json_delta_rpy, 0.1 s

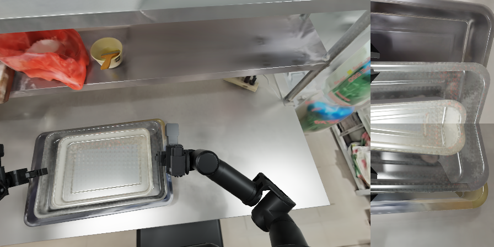R 391 46 91, 32 32 -89, 5 -95 -32, 13. L 364 528 99, 35 -30 -89, 6 -94 34, 13. Camera 181 -16 909, 40 -6 -92, -9 -100 2

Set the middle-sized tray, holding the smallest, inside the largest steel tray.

{"right": {"position": {"x": -0.1, "y": 3.7, "z": -0.2}, "grip": 0.00}, "left": {"position": {"x": -0.5, "y": 3.7, "z": 0.2}, "rotation": {"roll": 0.1, "pitch": 0.0, "yaw": 0.1}, "grip": 0.00}}
